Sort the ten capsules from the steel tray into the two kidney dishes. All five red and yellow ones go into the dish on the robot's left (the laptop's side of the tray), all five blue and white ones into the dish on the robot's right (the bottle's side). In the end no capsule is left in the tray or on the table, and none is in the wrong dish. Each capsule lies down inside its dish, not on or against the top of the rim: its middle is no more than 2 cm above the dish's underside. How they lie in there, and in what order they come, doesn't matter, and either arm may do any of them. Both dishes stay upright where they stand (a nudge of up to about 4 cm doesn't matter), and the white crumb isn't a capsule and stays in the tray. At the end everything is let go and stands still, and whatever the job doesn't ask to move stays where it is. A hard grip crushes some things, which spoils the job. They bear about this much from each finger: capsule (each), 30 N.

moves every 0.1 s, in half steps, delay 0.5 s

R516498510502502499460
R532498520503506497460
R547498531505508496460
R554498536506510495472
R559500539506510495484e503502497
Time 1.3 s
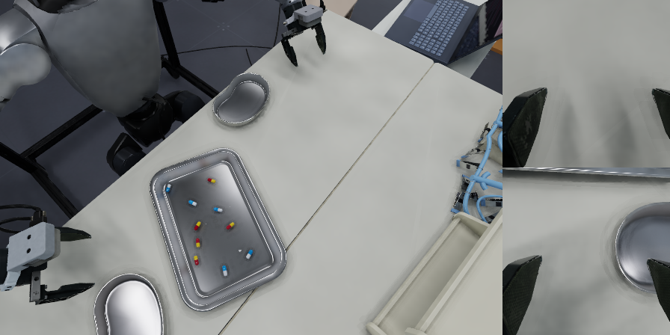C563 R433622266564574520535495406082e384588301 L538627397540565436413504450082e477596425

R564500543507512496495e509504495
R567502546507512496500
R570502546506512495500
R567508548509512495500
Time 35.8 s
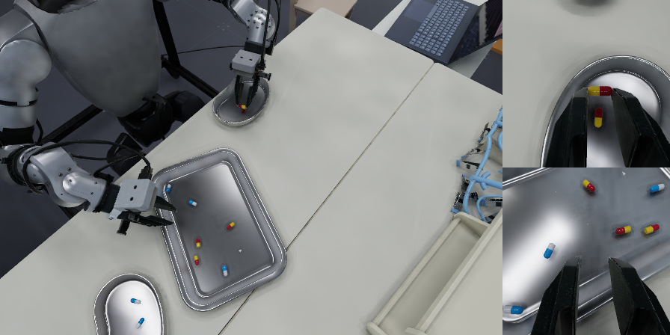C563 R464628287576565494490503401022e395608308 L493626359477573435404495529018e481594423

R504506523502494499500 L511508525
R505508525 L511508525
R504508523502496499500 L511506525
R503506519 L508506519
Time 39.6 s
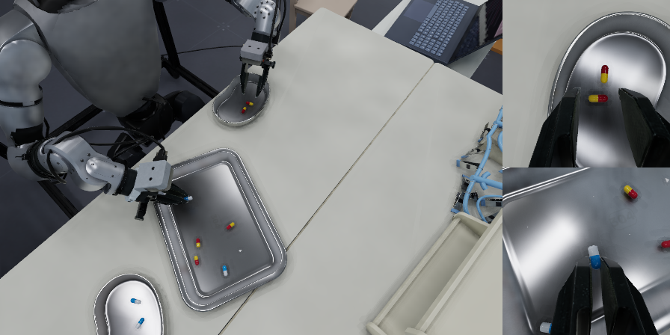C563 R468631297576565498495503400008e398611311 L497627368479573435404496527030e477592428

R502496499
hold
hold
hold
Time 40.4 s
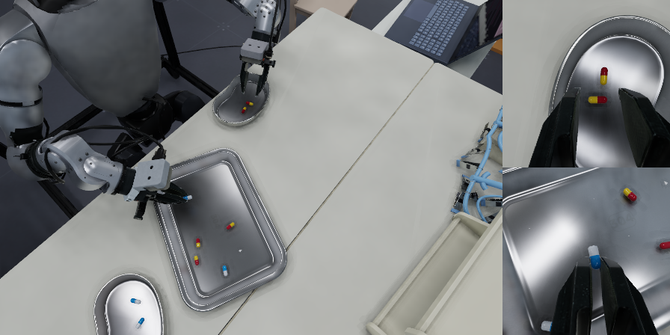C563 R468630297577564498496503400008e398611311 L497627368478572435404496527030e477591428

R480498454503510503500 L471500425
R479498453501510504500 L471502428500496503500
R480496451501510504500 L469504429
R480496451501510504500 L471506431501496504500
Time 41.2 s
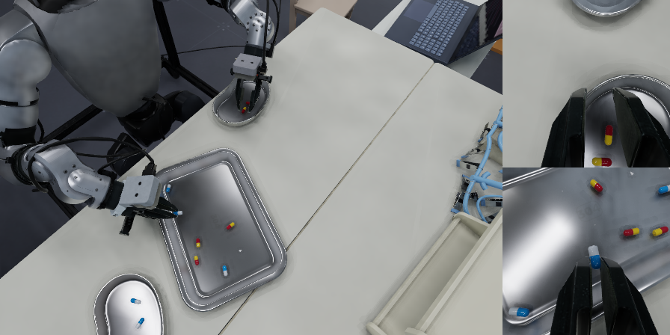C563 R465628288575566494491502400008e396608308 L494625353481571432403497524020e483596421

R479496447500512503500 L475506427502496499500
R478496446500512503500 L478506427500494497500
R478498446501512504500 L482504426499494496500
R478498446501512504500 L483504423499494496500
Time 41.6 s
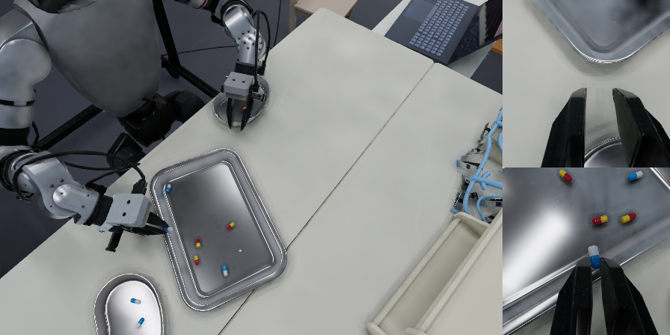C563 R461628280573568491485503401008e395605305 L490625340482569430402495521020e486601410

R477500444498512504500 L483504423500494494500
R475502445498510504500 L481504422500494494500
R475502445500510506500 L483504423499496493500
R475502445500510506500 L481502425498496494500
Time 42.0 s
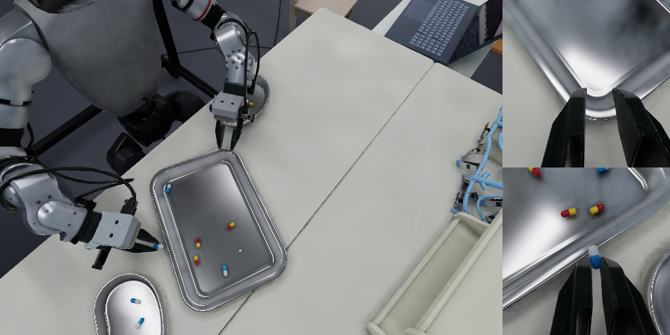C563 R457628271571570488479504402008e394602303 L484625325482568429402493519020e487606394

R475502448501512504500 L481500425498496494500
R476504452501510504500 L480496426495496494500
R477502454500510506500 L482496429496498493500
R477504457500510506500 L484496435496498493500
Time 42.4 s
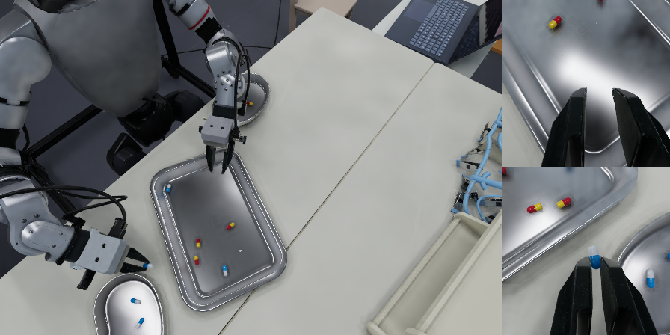C563 R454628263569571484474504404008e394599300 L480626312484568428401493515020e484608381

R479504460498508504500 L487496441496498493500
R484502472498506504500 L489494459496500493500
R485500476498506504500 L490492464495500491500
R486500478498506504500 L489488462494502492500
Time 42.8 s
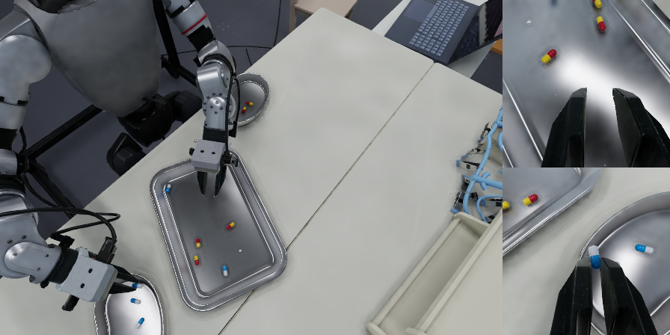C563 R451628256567572482469505405008e396596298 L477627301486568428401493512020e481607372

R487500475500506503500 L486486462494502492500
R489498481 L491486471494502492500
R489498483 L491486474494502492500
R490500485 L490484472494504492500
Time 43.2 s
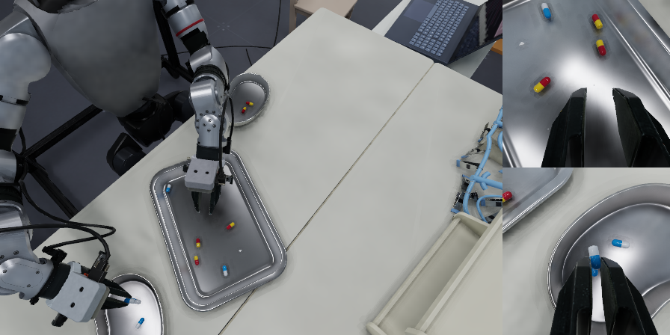C563 R448629250564574480465504406007e397594297 L475629292488568428401493509020e477605364

R490498482497504503500 L488482471494504492500
R489498483497504503500 L488484471495504491500
R489498483 L487484472495504491500
R491498486 L489484478495504491500
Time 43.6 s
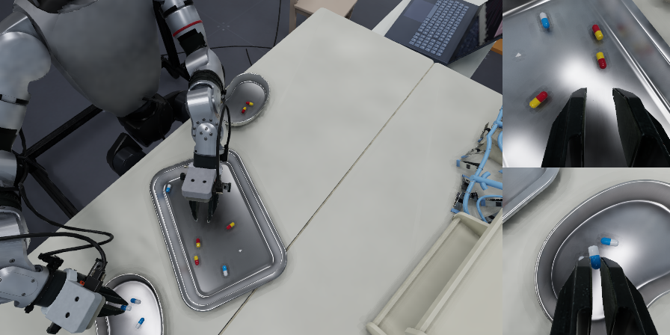C563 R447629247564574479464505407007e399593296 L474629288489568427401493508020e476603361

R494498490 L492484484494504492500
R494496492 L491482486494504492500
R495496494 L491480486494504492500
R495496494 L490482488496504493500
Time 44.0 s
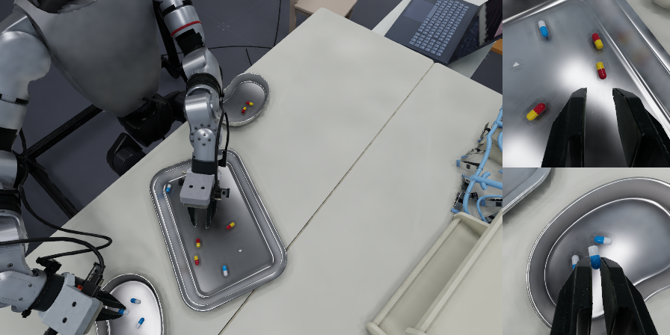C563 R446629246563574478463505407007e399593295 L473630285490567427401493507020e475602359

R495496494 L488482489496506493500
R496496495 L492486491498504494500
R497498497 L496492495
L497496497
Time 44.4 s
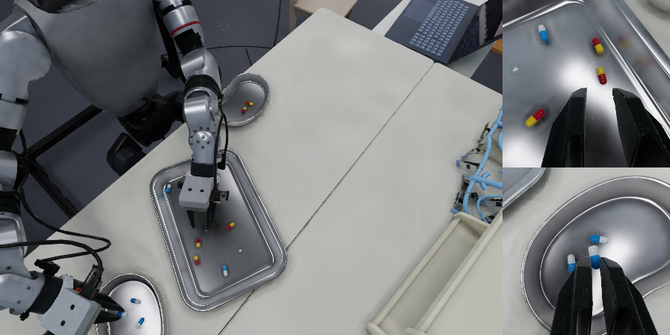C563 R446630245563574478462504407007e400593295 L473630284490567427400493507020e474601359

hold
hold
hold
hold
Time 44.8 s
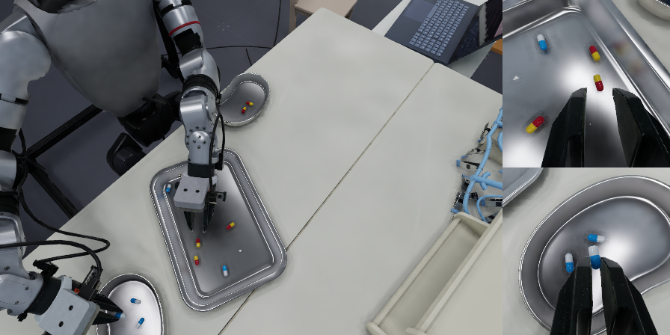C563 R445629244562575477462504408007e399592295 L472628283491566426400496508020e474601358

R502520496 L498522488500492500500
R503540495 L495546478498484501500
R506552498 L498554478498486501500
R504552502 L506554485500492500500
R501532502 L509536495
R503516503 L505516496
R504506505500498503513 L502504499500500500486
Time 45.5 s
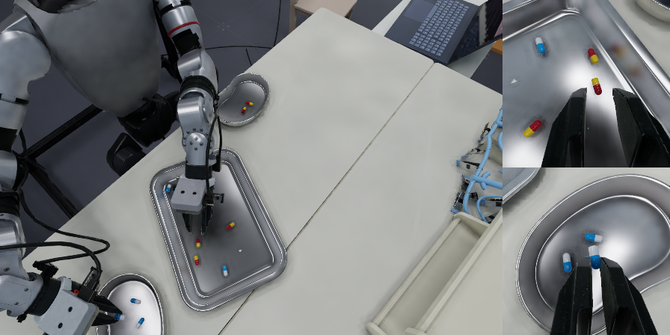C563 R445630244563574477462504408007e400593295 L471629282493566425400497507020e473600357

R505506506501498502513 L501504502501500502486
R505506506501498502509 L500504503501500502494
R505504506 L500504503
R504504505 L500504503
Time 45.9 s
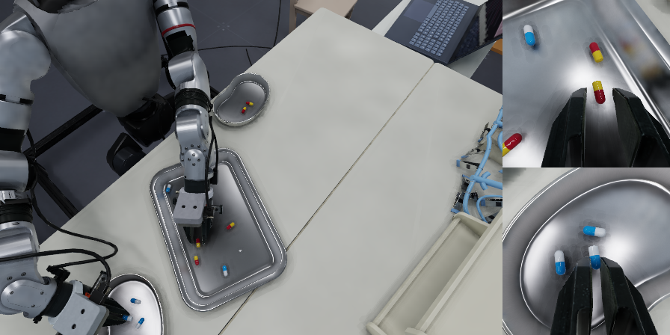C563 R445637243563574477461504408007e402595296 L471636279496566425400497502020e469600354

R503502503
R500504503
R500486503 L500486503
R498470501 L501470504
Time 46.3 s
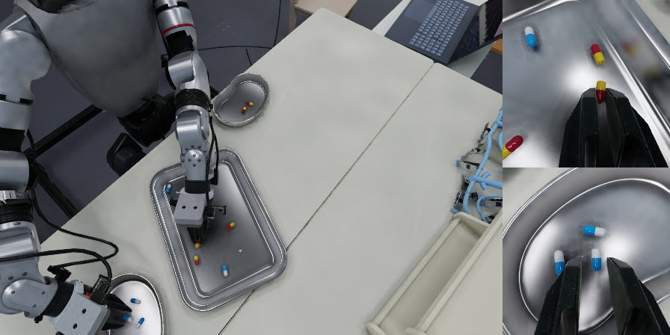C563 R446637243562575477462503408019e402595296 L471636279496566425400497502007e469599354

R497452500 L501452507
R497442497 L498442510
R501460502 L495460507
R503478500 L495480504
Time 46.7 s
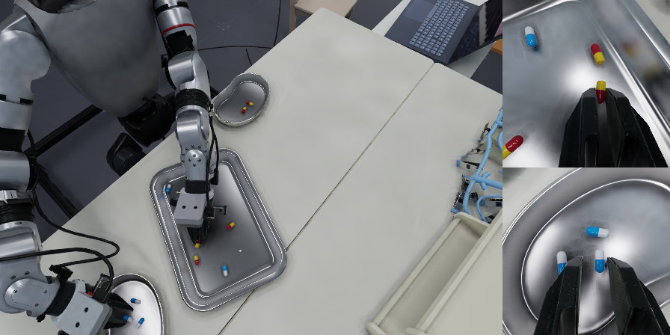C563 R446637244562575477462503407020e402595296 L471636279496566425400497502007e469599354

R502490499 L497496500
R500492497 L499496498
R500492497
R499494496
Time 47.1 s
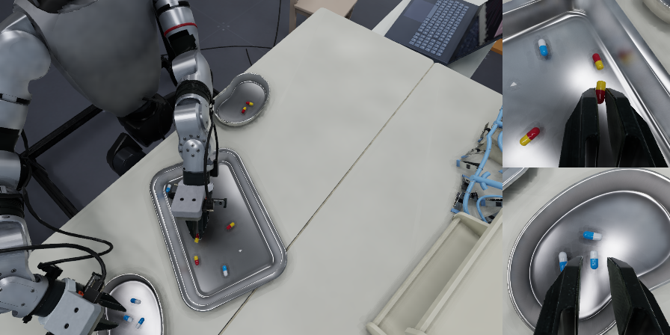C563 R445631243561576476462502408020e401593295 L472629280496566425400497502007e471600355

R500494497
R500496497
hold
hold
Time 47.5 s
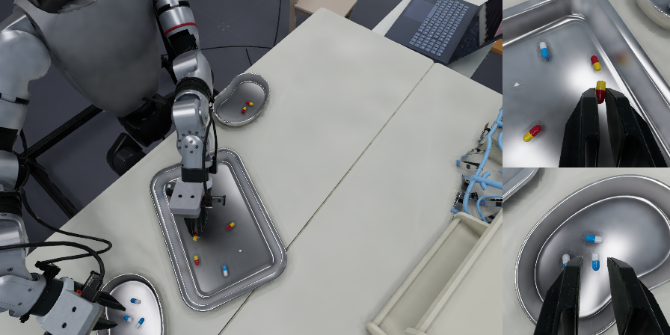C563 R446630244561576477462502408020e400592295 L472628280496566425400497502007e471600355

hold
hold
R499498508500494500500 L503498513
R501498517501488502500 L506496526500504500500
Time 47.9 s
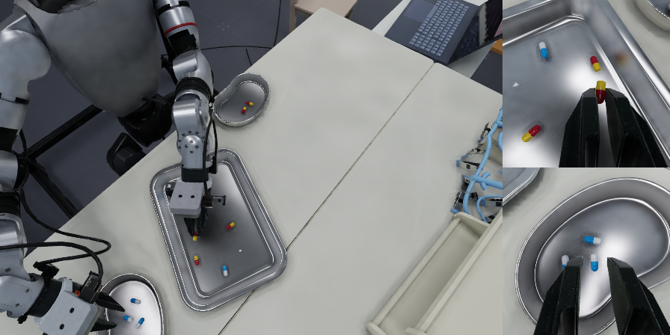C563 R446629243561575477462503408020e400592295 L472628280496566425400496502007e471600355

R503498526500484503500 L504494536500508500500
R506500529501480504500 L503496541502508499500
R504502533501478504500 L500496544502510499500
R504500533501478504500 L501496548503510500500
R505502537502476506500 L502496553501510502500
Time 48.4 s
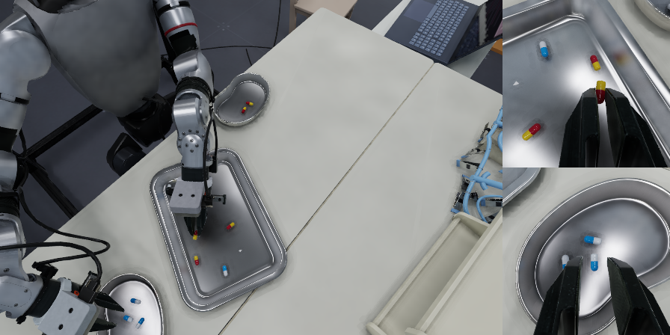C563 R446629244562575477463503407020e400592295 L472627281496566425400496502007e472600356

R507500539502474506500 L502496556501510502500
R505502543502472506500 L505496559501512502500
R503504544501470507500 L506494563501512502500
R504504549501466507500 L505496569501514502500
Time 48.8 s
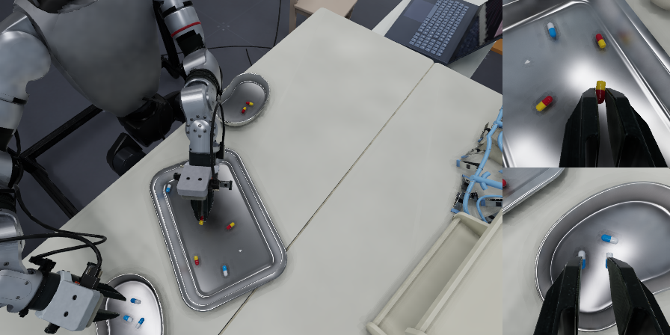C563 R446628248563576484473502404020e398591295 L474627289494567426400497505007e475604362

R504502551501464507500 L508496574501514502500
R505504553501464507500 L510496578503514500500
R507504555501464507500 L510494578501512502500
R504504554498464507500 L512494576501512502500
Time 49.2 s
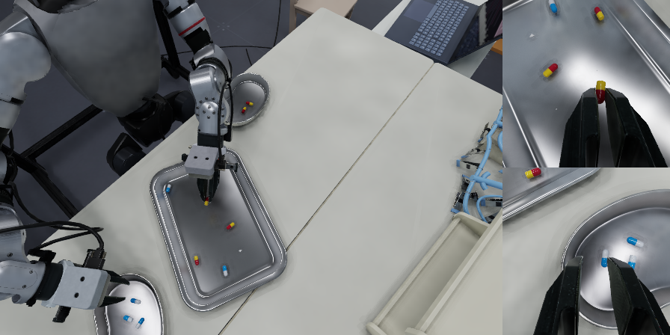C563 R448627255562578495488503401020e396590295 L476626299490568427401497511007e480607370

R502504553498464507500 L512494576500512503500
R504506554498462507500 L513492575498514501500
R504506551496462508500 L513494575498512501500
R504506551496464508500 L516494575500512500500
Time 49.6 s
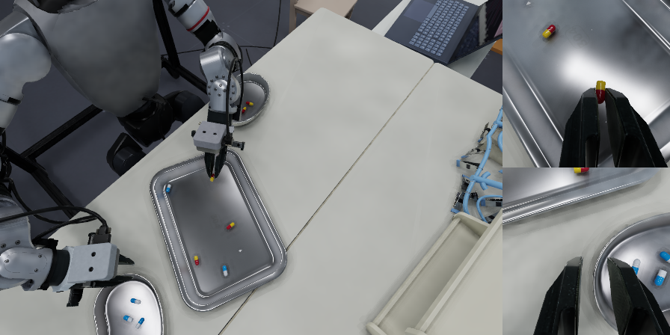C563 R449627263559580508509503400020e394589295 L478626312484569429402497519007e485608381

R504504551496464508500 L515492574498512501500
R504504551496464508500 L519492575498512501500
R502506553495464507500 L519492575497512500500
R504508551495464507500 L522492573497512497500
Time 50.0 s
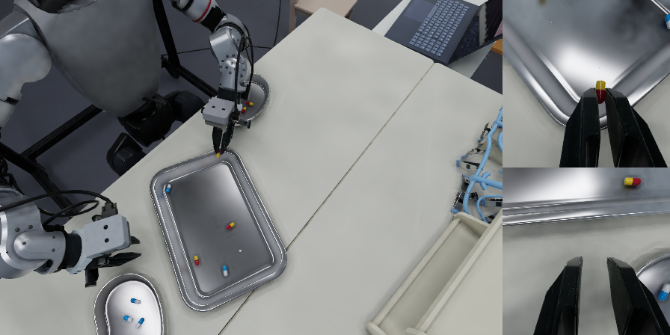C563 R451627273553582520531503405020e394588295 L481626327479570432404496526007e488605395

R503506550497464505500 L521494571497512497500
R503506547497466505500e509486492 L524494569499510496500
R504508549497466505500e509486492 L525496570499510496500
R503510550497468505500 L528496568499508496500
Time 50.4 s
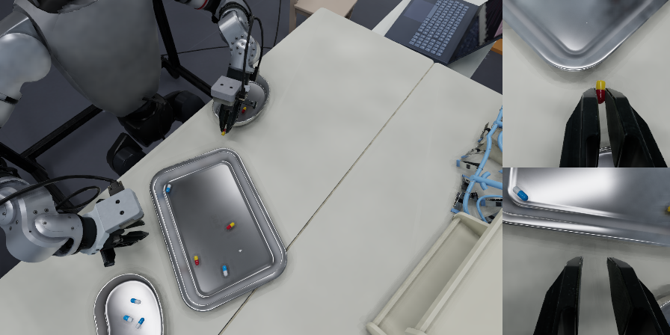C563 R452627282544585530551503414020e394587295 L483626341473571435406495533007e487601410

R503512547498472504500 L527498561500508494500
R502510537498478504500 L525498552500506494500
R502506522498486501500 L520498536502502493500
R503506519498488501500 L519500531503502495500
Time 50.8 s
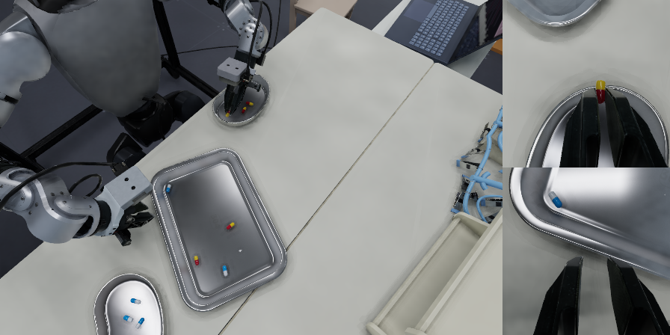C563 R453628291534587535569503427020e395587294 L485626354468571437409494540007e483595421

R503506519498490501500 L516502531
R503506519498488501500e507492496 L515504534
R503506516501490502500e506488495 L514504532505500496500
R500506516501492502500 L516504528
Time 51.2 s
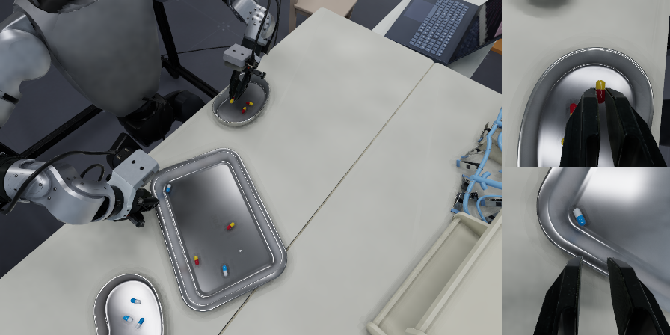C563 R454628297527588538578503438020e397585293 L487626363464570438411495545006e479591426

R501508517503494500500 L515504527505502496500
R500506513501494502500 L513504528
R502504512500494500500 L512504529
R503504510 L511504522
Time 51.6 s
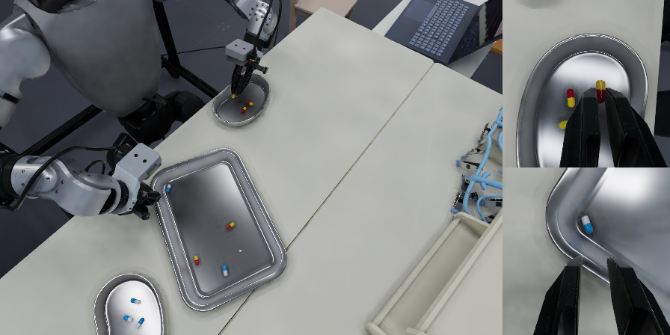C563 R454629300523589538583503444020e398585293 L489626367464570439412496547006e478590428

R502504509 L510502515
R502504506 L509504514
R503504503 L507504512
R503504503 L507504512e504486502
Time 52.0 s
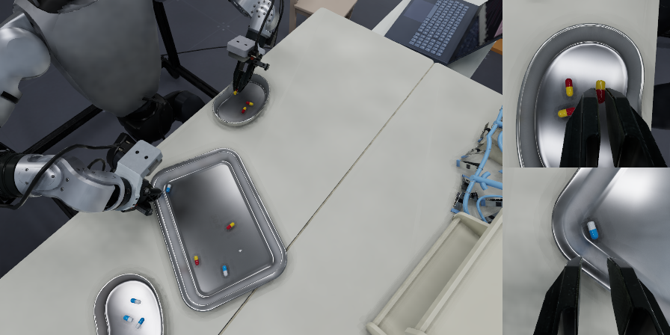C563 R454629302521590539585503447020e399584293 L489626369463570439413496548006e477590428

R503504503 L507502512e504486502
L506502508
hold
hold
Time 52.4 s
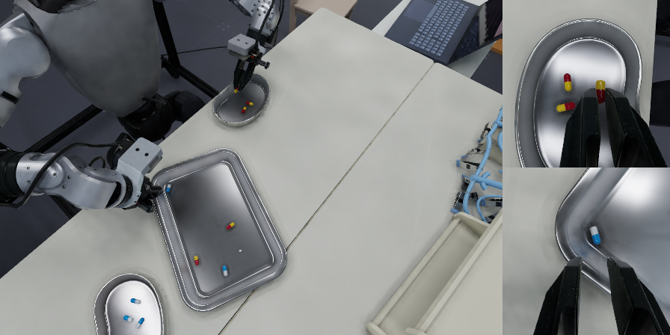C563 R454629303520589540586503449020e399584293 L490626371463570439413497549006e476589429

hold
hold
R504512505501486502500 L500520500
R511524509500474500500 L500542500
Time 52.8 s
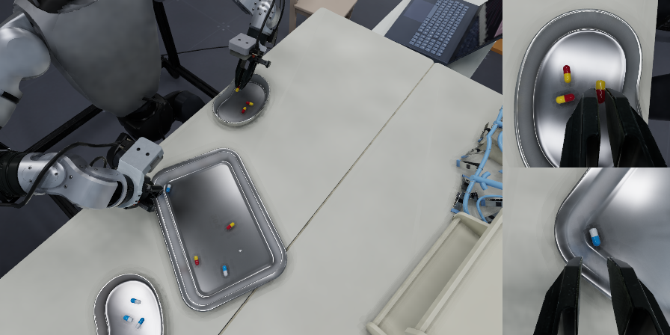C563 R454630304520589540586503450020e399584293 L491627372464572441413496548006e476588429

R513530513500464500500 L501552502
R512532511498462501500 L500552503
R508530509498476501500 L500532503
R502530506497488500500e513502500 L498516501
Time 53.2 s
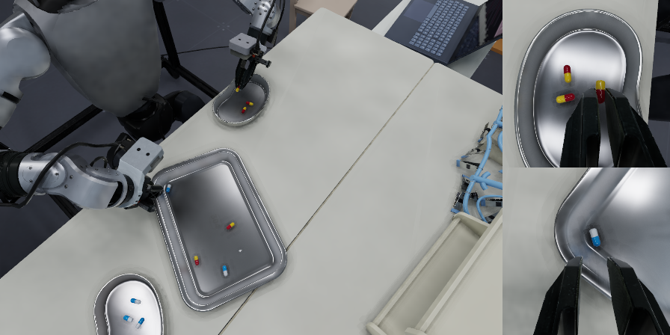C563 R455630304520589541586503450020e400585293 L491627372464572440412496548006e476588429

R503520503e507494496 L498506501
R504514502
R503506500
hold
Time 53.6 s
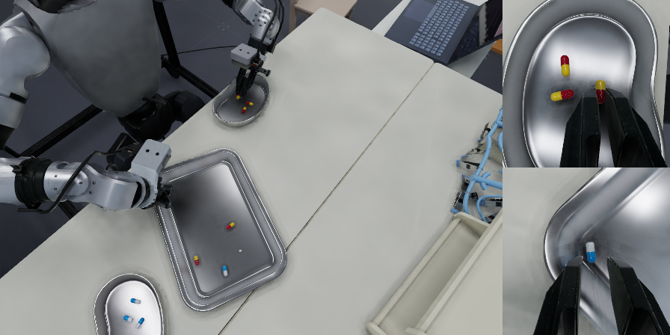C563 R457635307513589544594503467020e404588293 L491634372464571440412496547006e476592428

R501500502503500500487 L500502500500502500513
R501500502503500500487 L500500500500502500513
R500500503501500502493 L500500500500502500509
hold
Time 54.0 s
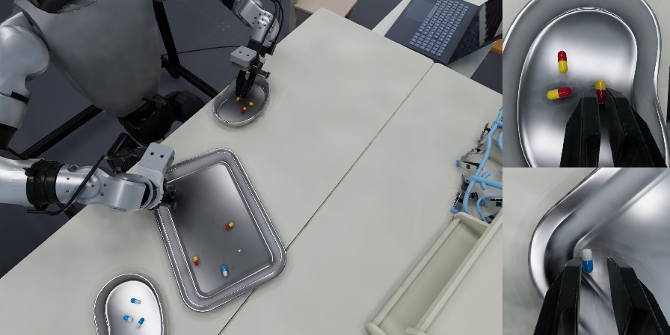C563 R458639307511590542595503470020e406589293 L491635372464572440412496547006e476593428

hold
hold
R500500503502500499507
R498484501 L500484500
